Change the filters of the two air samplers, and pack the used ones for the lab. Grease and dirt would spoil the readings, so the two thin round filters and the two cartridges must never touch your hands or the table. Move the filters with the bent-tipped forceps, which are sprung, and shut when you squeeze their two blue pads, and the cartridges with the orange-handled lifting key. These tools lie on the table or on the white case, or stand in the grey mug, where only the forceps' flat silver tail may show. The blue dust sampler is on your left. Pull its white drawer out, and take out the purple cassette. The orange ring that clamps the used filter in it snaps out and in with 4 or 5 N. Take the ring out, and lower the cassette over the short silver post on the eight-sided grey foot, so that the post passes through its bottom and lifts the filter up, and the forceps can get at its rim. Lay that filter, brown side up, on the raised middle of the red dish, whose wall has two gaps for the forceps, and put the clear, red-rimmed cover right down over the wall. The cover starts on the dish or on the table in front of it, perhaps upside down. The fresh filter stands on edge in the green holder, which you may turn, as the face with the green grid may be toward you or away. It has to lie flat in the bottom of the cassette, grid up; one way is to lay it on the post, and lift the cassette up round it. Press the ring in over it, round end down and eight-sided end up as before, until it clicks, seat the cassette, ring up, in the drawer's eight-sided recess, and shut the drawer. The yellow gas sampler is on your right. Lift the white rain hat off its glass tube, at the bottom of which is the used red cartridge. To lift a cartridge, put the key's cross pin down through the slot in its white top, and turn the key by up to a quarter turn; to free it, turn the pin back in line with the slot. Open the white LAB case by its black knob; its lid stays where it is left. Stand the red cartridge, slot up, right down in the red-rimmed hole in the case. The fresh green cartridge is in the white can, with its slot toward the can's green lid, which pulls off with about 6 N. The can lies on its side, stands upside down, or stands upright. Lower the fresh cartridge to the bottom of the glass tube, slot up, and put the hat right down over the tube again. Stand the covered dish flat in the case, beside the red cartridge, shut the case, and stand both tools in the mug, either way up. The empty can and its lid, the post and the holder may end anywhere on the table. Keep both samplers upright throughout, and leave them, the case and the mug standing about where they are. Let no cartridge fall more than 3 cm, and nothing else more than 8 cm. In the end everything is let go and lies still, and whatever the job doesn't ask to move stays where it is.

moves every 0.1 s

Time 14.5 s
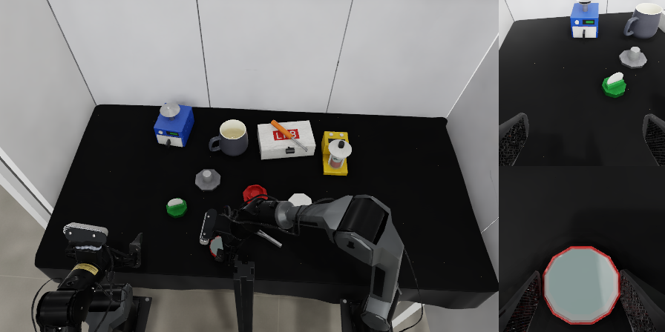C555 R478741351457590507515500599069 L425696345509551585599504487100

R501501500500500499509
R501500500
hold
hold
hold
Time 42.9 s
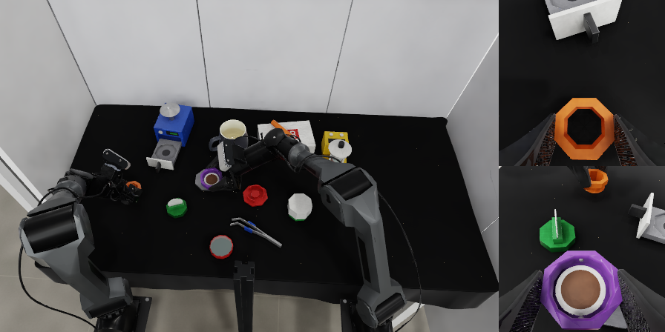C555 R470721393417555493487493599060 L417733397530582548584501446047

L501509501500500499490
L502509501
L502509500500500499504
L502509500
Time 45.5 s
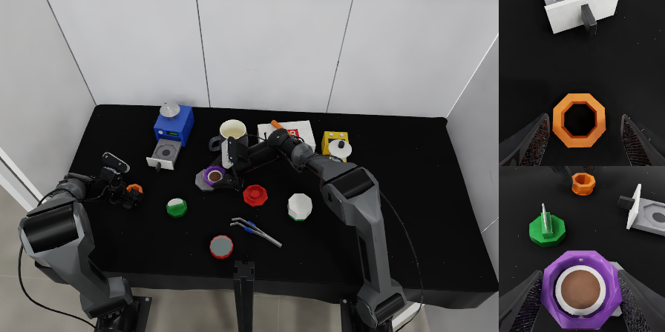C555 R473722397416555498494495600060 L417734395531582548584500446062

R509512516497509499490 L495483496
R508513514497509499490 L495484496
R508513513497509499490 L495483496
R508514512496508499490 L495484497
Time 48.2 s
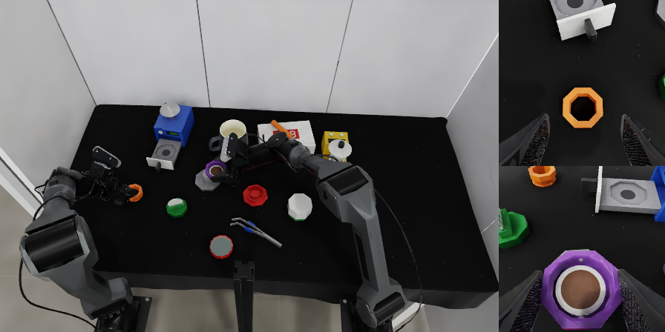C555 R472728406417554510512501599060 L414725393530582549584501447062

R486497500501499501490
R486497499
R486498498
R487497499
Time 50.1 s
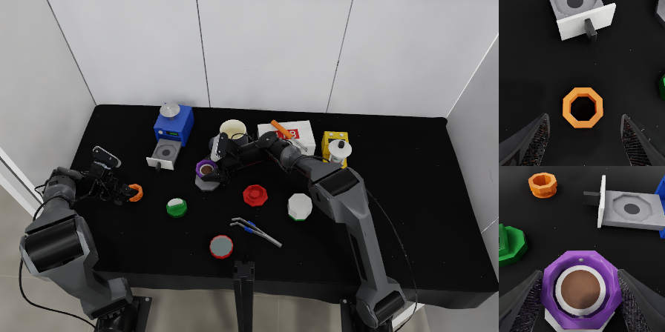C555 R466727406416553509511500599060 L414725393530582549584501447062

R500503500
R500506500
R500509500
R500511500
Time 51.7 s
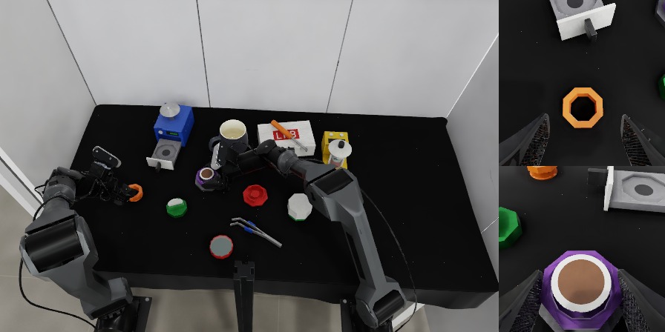C555 R465736406416554507509500600060 L414725393530582549584501447062

R503505503
R503503503
R503503503
R503503503
R502503503
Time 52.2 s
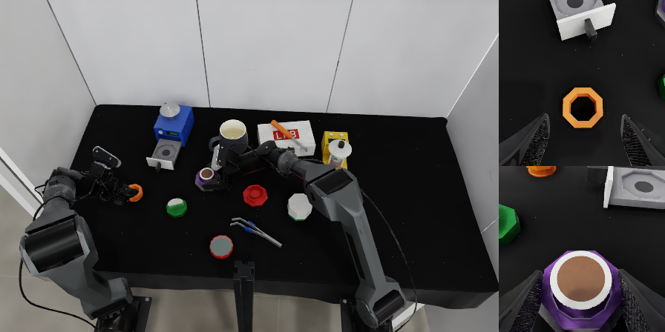C555 R465737406416554508510500600060 L414725393530582549584501447062

R502501503500501500514
R501500502500501500514
R501501500500500500510
hold
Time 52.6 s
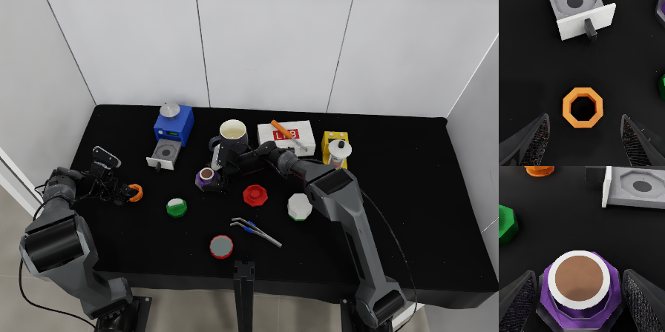C555 R465737406416554509510500599073 L414725393530582549584501447062

hold
hold
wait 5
R512493499
R523485498
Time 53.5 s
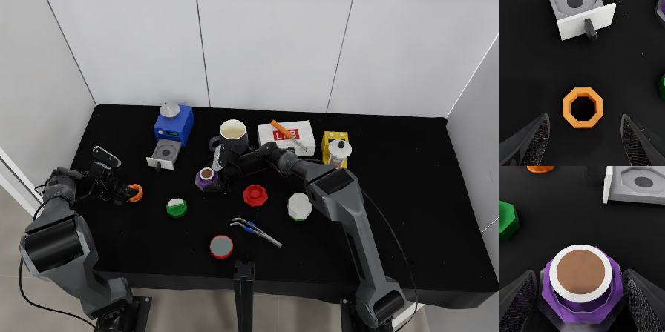C555 R468738406417555509511501599073 L414725393530582549584501447062

R532477498
R534471497
R536478491502495495510
R539487485501493489510
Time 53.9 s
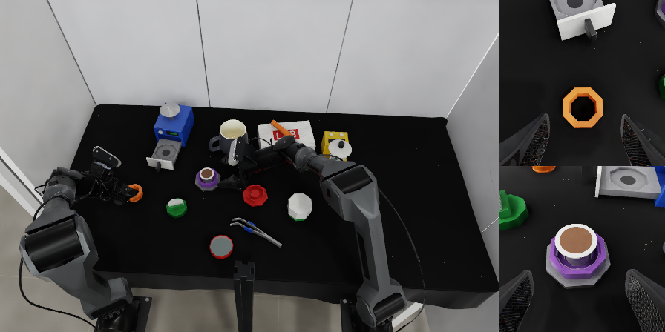C555 R478731406417555510511500599078 L414725393530582549584501447062

R530493485501493489500
R531496484499493488509
R535497484499493486509
R530497486499494488505
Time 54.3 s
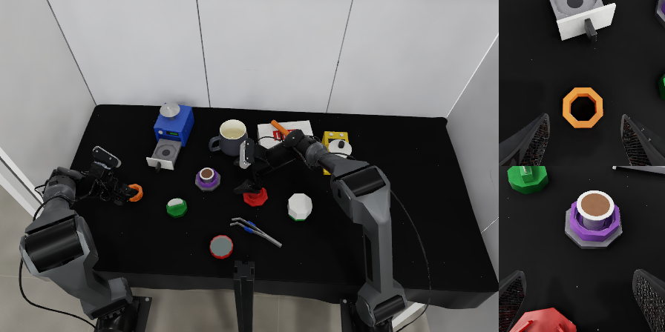C555 R490730401426567503502498600091 L414725393530582549584501447062

R532497486500494488508
R531497486500494488508
R531497486500494488500
R521497490499496492500
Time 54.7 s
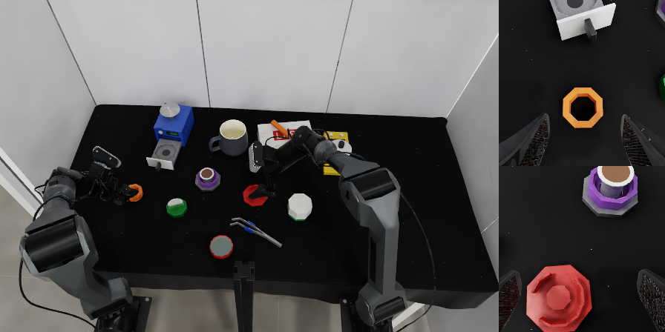C555 R499730397435576498495498600099 L414725393530582549584501447062

R517497492499497493500
R516497492499498494500
R516497492500498494500
R515497493500498494500
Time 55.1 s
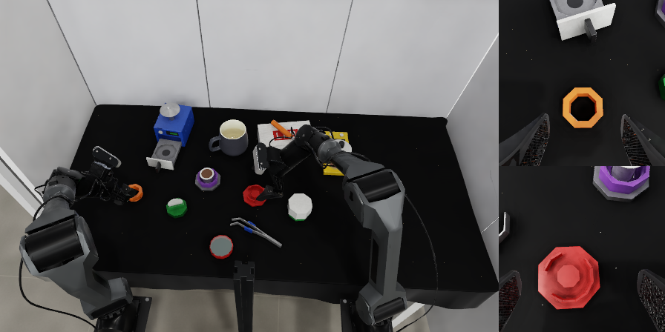C555 R504730395440580497492498600099 L414725393530582549584501447062

R513497494499498495500
R512497495499499495500
R511497495499499496500
R511497495500499496500
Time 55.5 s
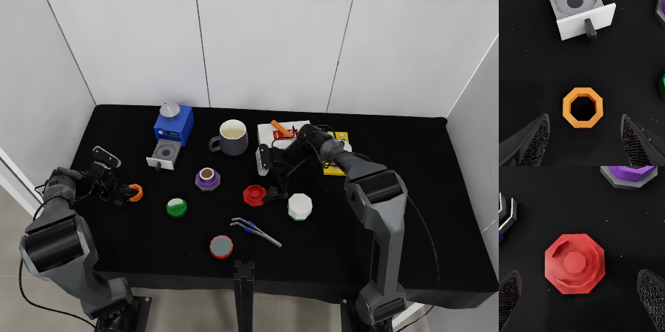C555 R507730394443582495490499599099 L414725393530582549584501447062

R509497495500499496500
R507497496
R504497497
R503497498
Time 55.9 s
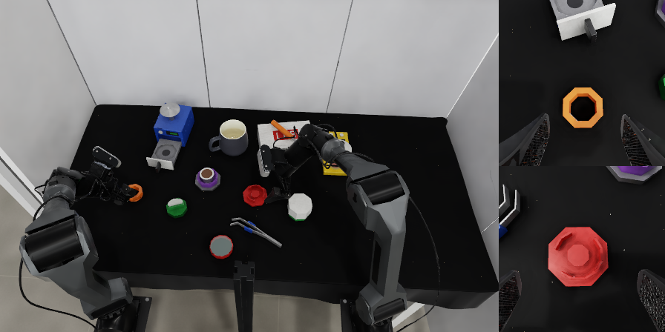C555 R509730393445584495489499599099 L414725393530582549584501447062

R502497498
R502497498
R502498499
R501498499
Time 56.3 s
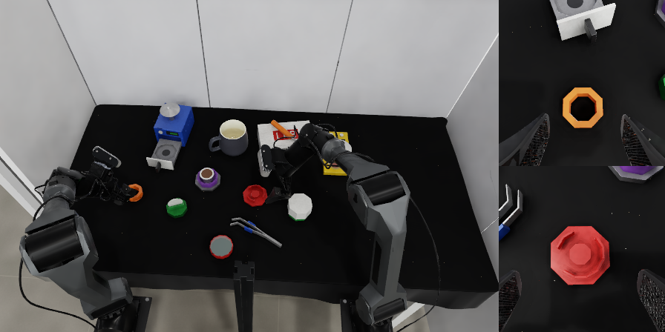C555 R509729393446584495489499599099 L414725393530582549584501447062

hold
hold
hold
hold
R491512499500499501484
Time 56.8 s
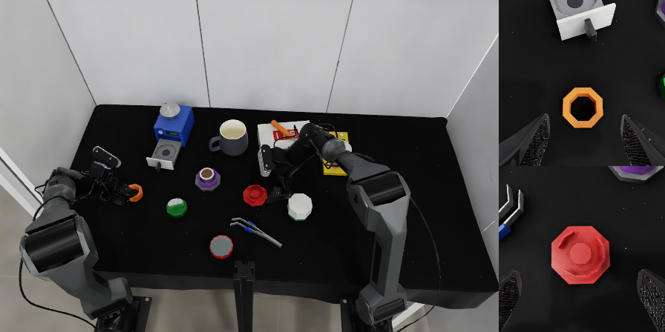C555 R509729392446584495489499599095 L414725393530582549584501447062

R482525498500498501484
R481528499500499501492
R480528500
R483524500
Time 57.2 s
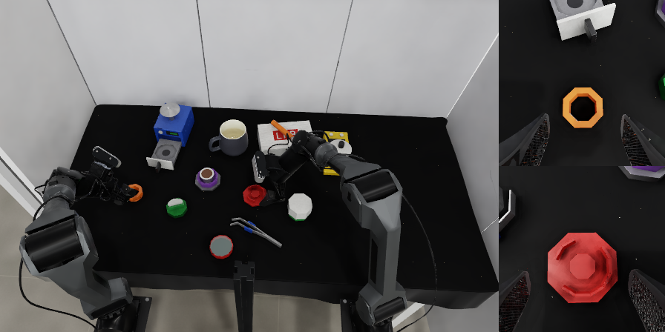C555 R505735392446584493489500599083 L414725393530582549584501447062

R486518501
R489514500
R492510500
R494507501
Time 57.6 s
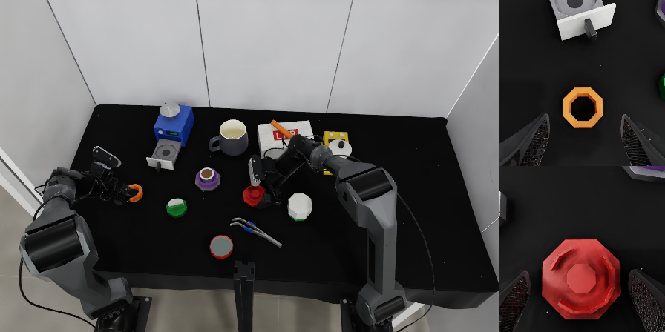C555 R503739392446584494489500599083 L414725393530582549584501447062

R495506501
R495505500
R495505501
R495504501
R496504500501499500477
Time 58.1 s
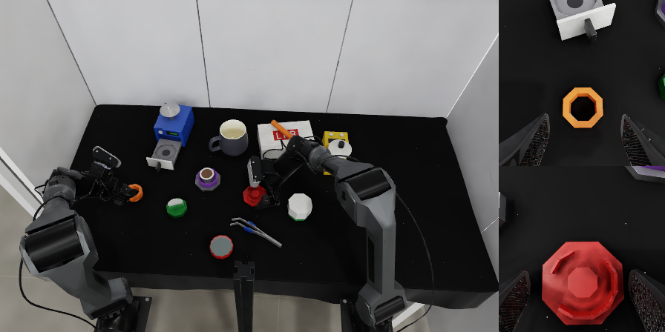C555 R502740391446584493488501599083 L414725393530582549584501447062

R498502501501499500477
R499501501500500500489
R500500501500500500493
R500500501500500500493
R500500500500500500493
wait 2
R500495500
R500489500
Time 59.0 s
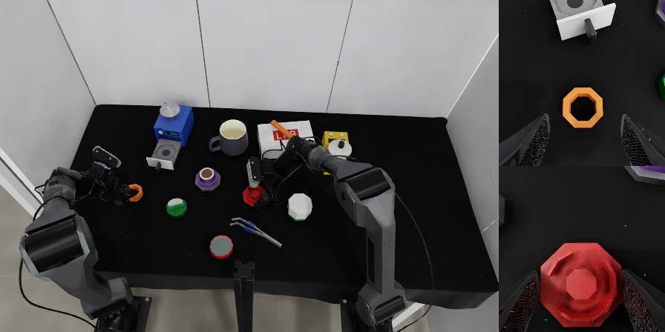C555 R502740391445584494488500599068 L414725393530582549584501447062

R500486501
R501484500
R497486499500507500490
R494488499500514500490
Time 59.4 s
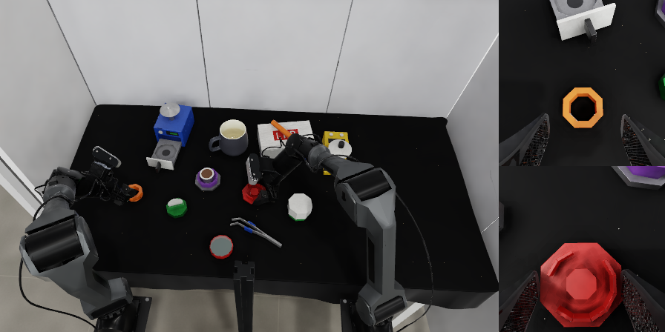C555 R501738392445584494489500599068 L414725393530582549584501447062

R491490500500520501490
R491493502501522501490
R491494502501523501490
R490493503500524501490
